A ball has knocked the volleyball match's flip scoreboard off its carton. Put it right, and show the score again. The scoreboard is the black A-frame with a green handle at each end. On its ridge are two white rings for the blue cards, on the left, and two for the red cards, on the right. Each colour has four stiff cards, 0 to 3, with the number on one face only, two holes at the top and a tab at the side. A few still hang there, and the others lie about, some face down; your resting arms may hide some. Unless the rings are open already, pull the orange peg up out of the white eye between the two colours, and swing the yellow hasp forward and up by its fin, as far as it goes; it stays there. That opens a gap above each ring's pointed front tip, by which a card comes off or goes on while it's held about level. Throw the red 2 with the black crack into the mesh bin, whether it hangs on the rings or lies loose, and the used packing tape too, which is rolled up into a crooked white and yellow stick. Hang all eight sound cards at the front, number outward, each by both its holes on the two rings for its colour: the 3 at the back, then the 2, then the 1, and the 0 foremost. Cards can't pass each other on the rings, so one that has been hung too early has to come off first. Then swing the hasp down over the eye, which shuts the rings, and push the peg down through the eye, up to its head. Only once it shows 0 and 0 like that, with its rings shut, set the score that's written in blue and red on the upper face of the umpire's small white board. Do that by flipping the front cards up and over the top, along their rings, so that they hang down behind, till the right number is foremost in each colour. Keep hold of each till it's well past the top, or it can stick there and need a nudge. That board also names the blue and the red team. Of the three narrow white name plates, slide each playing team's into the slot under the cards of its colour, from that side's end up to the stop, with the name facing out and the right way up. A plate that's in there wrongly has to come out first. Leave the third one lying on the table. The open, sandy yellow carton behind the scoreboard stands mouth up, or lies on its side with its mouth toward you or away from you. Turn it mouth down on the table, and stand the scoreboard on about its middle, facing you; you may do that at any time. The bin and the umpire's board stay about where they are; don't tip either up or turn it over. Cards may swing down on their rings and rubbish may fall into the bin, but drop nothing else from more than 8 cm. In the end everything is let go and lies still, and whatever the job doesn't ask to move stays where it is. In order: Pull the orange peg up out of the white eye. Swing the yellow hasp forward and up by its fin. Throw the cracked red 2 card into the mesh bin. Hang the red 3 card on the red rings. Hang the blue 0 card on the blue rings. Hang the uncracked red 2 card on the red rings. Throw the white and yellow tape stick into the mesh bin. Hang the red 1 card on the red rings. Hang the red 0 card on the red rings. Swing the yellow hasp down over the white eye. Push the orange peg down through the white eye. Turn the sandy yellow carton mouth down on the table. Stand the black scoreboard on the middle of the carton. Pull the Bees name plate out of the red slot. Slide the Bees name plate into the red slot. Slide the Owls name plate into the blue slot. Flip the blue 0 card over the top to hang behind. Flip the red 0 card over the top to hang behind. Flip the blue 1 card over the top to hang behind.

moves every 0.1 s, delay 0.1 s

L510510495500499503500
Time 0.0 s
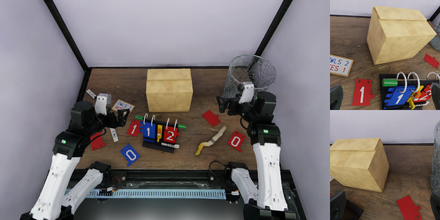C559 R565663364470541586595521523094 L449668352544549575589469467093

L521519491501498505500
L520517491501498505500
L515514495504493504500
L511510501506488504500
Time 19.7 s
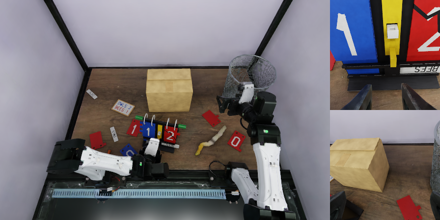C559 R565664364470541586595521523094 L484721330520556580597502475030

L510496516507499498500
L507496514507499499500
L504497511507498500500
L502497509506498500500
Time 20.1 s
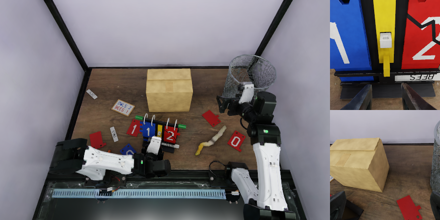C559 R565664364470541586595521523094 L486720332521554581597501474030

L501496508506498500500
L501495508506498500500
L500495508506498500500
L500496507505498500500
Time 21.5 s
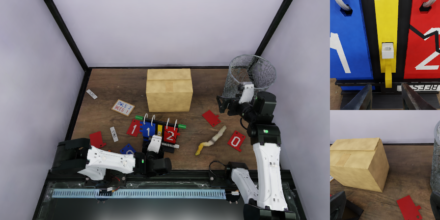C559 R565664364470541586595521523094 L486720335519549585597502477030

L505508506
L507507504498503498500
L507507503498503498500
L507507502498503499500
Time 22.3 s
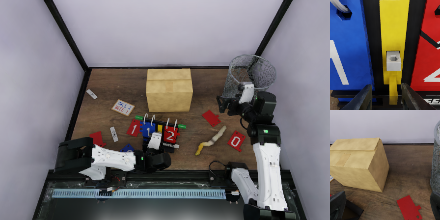C559 R565664364470541586595521523094 L486722340519547586597502478030

L508508501496503499500
L507507500497503499500
L506507498497503499500
L506506497497503499500
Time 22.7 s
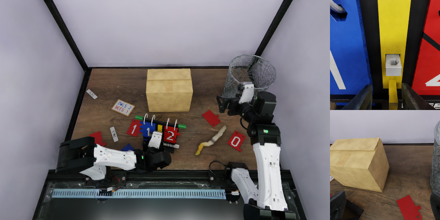C559 R565664364470541586595521523094 L487723341519547586597501477030

L506505497496503499500
L505505496496502499500
L505505496496502499500
L504504497497502499500
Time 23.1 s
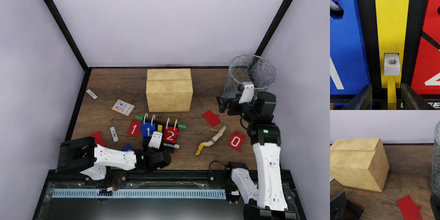C559 R565664364470541586595521523094 L487723341520548585597501477030

L503503498
L503501499
hold
hold
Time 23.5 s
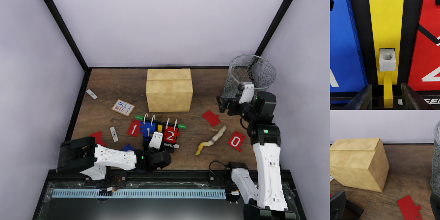C559 R565664364470541586595521523094 L488724340522550584597500475030

hold
hold
L500499500501500500469
L500499500501499500469
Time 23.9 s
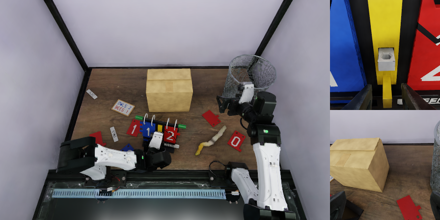C559 R565664364470541586595521523094 L488724340522550584597500475016

L500499500500499500484
L500499500500499500493
L500499500500500500493
L500499500500500500493
L499497498496500501493
L498495496492500502493
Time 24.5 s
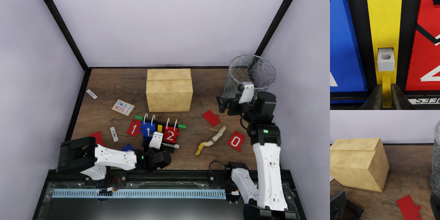C559 R565664364470541586595521523094 L488724340522550584597500475008

L498492492486500503493
L497490490481501504493
L496488488477501505493
L495487488476501505493
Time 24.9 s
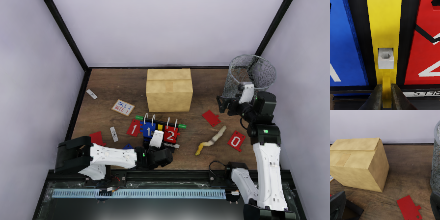C559 R565664364470541586595521523094 L488723339520560578597500476008

L494485488475501506493
L494485488475501506493
L493484488475502506493
L493484489476502506493
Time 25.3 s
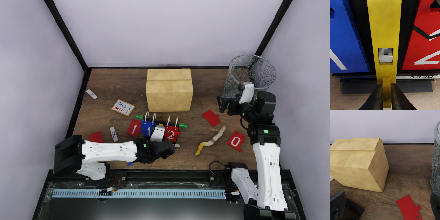C559 R565664364470541586595521523094 L488718336515580559597500476008

L493483490476502506493
L494483491477501506493
L494483493477501505493
L495483494477501505493
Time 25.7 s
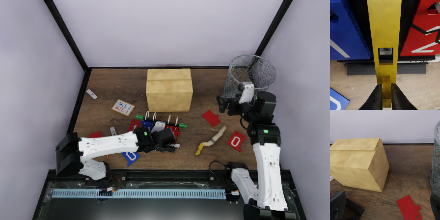C559 R565664364470541586595521523094 L487714333510592538597499476008

L495484495480502505493
L495486495482502504493
L495490496488502503493
L495494497493502502493
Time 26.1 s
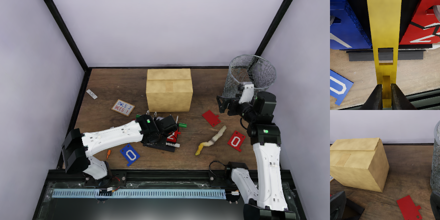C559 R565664364470541586595521523094 L487710333506597522597499476008

L495496497495502501493
L495497496496502501493
L495497496496502501493
L495497496496501501493
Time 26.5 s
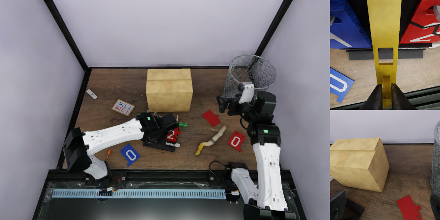C559 R565664364470541586595521523094 L487710333506598521597499476008

L495498496497501501493
L496498496
L497499496
L498499497
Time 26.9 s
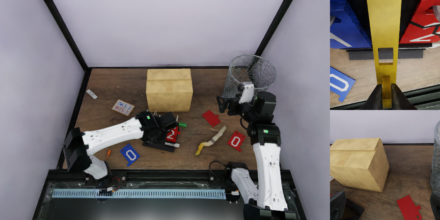C559 R565664364470541586595521523094 L487709333506598520597499475008

L498499497
L498499497
L498499497
L498499497
L498499497
L498499497499500500521
L499499498499500500521
L499499499500500500518
L506498505503500497500
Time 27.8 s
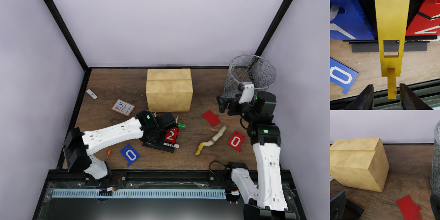C559 R565664364470541586595521523094 L484710331503599515597501475027

L508498508504500496500
L508498508504500496500
L508499507504500496500
L506499506504500497500
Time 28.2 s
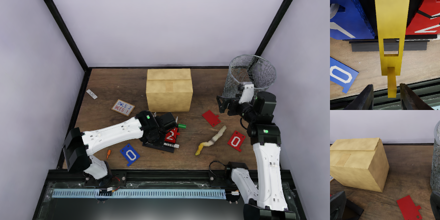C559 R565664364470541586595521523094 L485709331504599515597500475027

L503500505503500499500
L500501503
L499502501
L498502500
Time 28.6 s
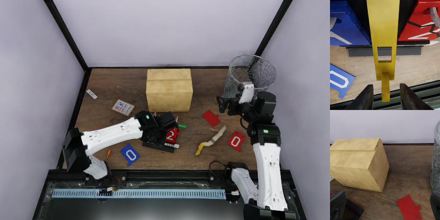C559 R565664364470541586595521523094 L486709332507598518597498475027

L498502499
L499502499
L499502499
L499502499
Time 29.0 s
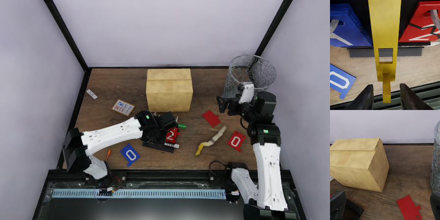C559 R565664364470541586595521523094 L486709333506598518597499475027

L499502499
L499502499
L499502499
L499502499
L499502499
L499502499
L499502499
L499502499
L499501499
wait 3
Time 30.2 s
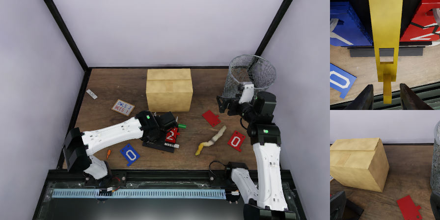C559 R565664364470541586595521523094 L486709332505598518597499475027

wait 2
R495505496502498495500 L496495493501500499500
R490510492504497491500 L492489486
R483519487506495484500 L482480486506501498500
R481522483509494479500 L472471488511502496500
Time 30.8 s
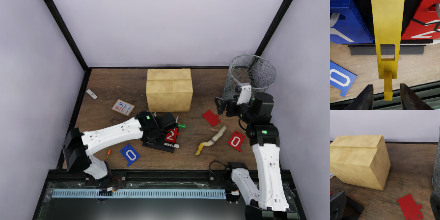C559 R562666362468542585595518526094 L485708331505598518597500475027

R484519484511495477500 L463467500516503495500
R489518488511497477500 L460468510519503495500
R495514493510499480500 L466476514518504497500
R495515495510500480485 L466479518518505498500
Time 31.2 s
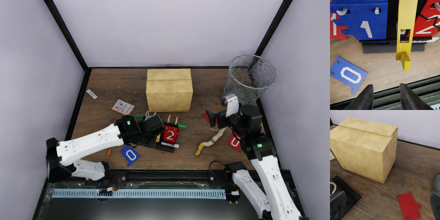C559 R552673355466541585592496539094 L475697330514593533596495472027

R495516494510500480485 L465478522519505498500
R494513493510500482491 L469479521518505498500
R495513493510501481475 L470475522520506496500
R495513494511501481475 L473474523521507496500
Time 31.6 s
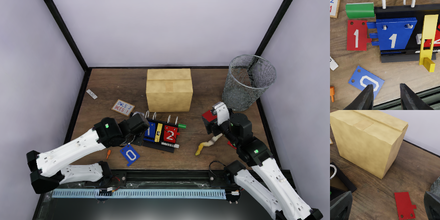C559 R548678351466541585587480544075 L465692334517588544595497470027

R496512495510501482485 L475477522520506497500
R496513494511502482479 L475473523521507496500
R496513494512502481480 L476472524522508496500
R496512494511502483488 L480475522520508496500
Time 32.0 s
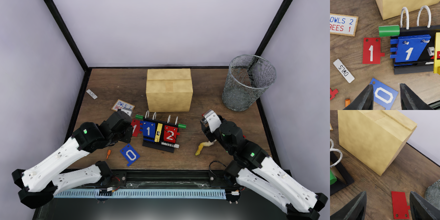C559 R543684347468540586579462548041 L455686339521579558595498469027

R495514493511501481494 L484475519519510496500
R493515493513501480494 L489474518519512496500
R489520490513500477500 L497480516514511497500
R486524488514499475500 L506485511511511498500
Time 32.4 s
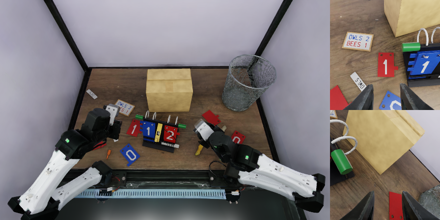C559 R537689342468538587567445549030 L444680344523568569595500469027

R487521489514500475500 L514489507508511498500
R488520489515500476500 L514491505507509497500
R488518489515499477500 L511491505506507497500
R487519488516499477500 L510491505506505497500
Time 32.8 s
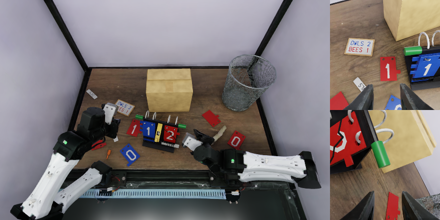C559 R528699335469538587543423548030 L445679345527566570593501464027

R487519488516498477500 L508491505506504497500
R487517488515498479500 L506493504504502498500
R494510493513500485500 L503496503503501499500
R495505500511500489500 L501498502
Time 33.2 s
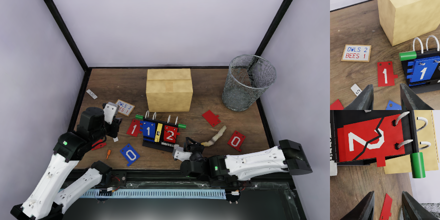C559 R521708330472537589518411542030 L446677346530562572592501461027

R495503504511501492500
R493505505510500491500
R497504505509500492500
R500501508507501494500
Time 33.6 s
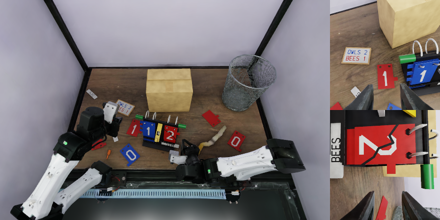C559 R517711330472534590510408538030 L447676346531561573592501461027

R501499510506502497500
R502500511506502497500
R503503513505502496500
R503503512504502496500
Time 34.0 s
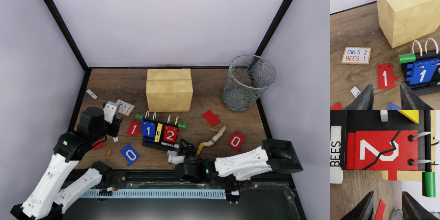C559 R516711331472532590509407536030 L447676346531561573592501461027

R501503512504502497500
R501503508503501497500
R502503505502501497500
R503502503
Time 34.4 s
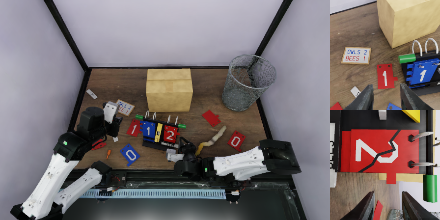C559 R515711334472530591508406533030 L447676346531561573592501461027

R504502503
R504502503
R504502503
R504502503
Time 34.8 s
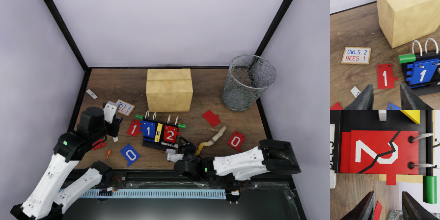C559 R515711334473530591508406533030 L447676346531561573592501461027

R504501502
R503501501
R503500501
R503500501
R502500501
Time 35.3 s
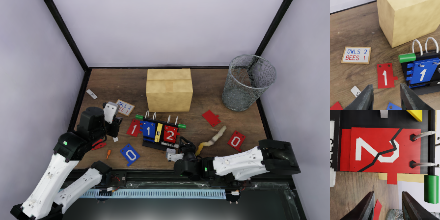C559 R516712334474530592506406533030 L447676346530562572592501461027

hold
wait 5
R499499504
R498499507
R497499511501501502500
